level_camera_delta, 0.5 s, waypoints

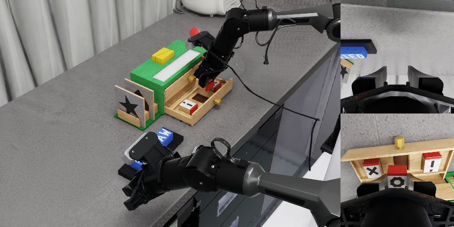R 109 725 1049, -26 95 19, -67 -3 -75, 33. L -75 690 611, -61 67 43, -57 0 -82, 40. Camera 806, 0 63 78, 100 0 0

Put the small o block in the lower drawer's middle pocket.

R487506492499491500467 L500500500500500500501
